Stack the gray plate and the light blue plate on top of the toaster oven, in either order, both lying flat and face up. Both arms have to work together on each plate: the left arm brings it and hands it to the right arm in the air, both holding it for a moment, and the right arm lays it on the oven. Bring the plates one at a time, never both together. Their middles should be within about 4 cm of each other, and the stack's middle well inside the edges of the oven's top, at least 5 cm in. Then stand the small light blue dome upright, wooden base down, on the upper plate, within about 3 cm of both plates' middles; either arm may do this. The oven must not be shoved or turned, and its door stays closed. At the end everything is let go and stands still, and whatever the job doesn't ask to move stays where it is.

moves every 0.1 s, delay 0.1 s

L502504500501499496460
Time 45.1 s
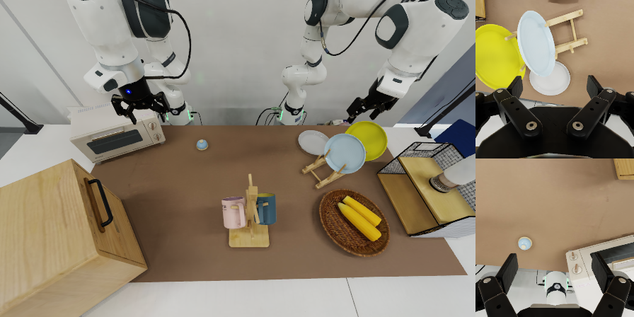C554 R431613365499600505401499484088e409567476 L615616380503600508402505480087e599563491

L504507501502497492460
L508514501504494484460
L510520500505491478474
L510525500506490473490
L511527499507489470500
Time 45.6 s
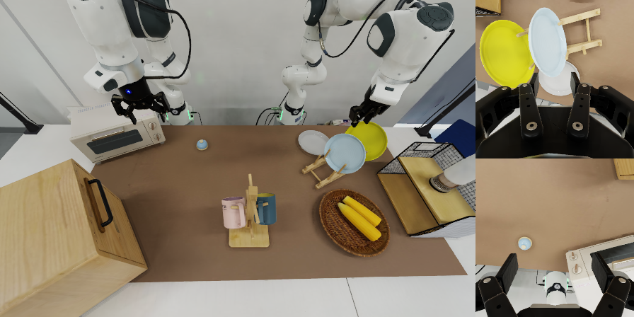C554 R431613365499600505401499484088e409567476 L618620381517598513405520475046e598564490

L513528500507488469500
L515528502508487468500
L518529504508487469500
L520530506507488470500
L520527507505491479500
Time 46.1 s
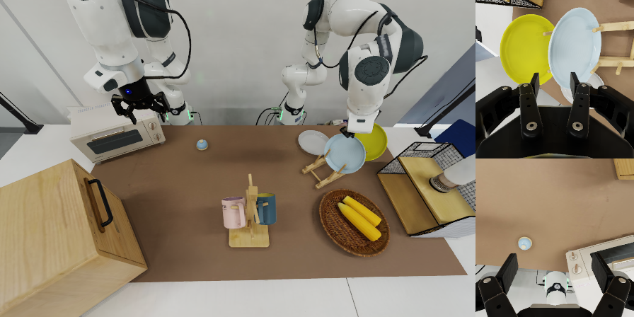C554 R431613365499600505401499484088e409567476 L624632381550583527424556467046e596566482

L520524509503494487500
L515511509501497493500
L510501507499498496500
L507496504498499497500
L505494502
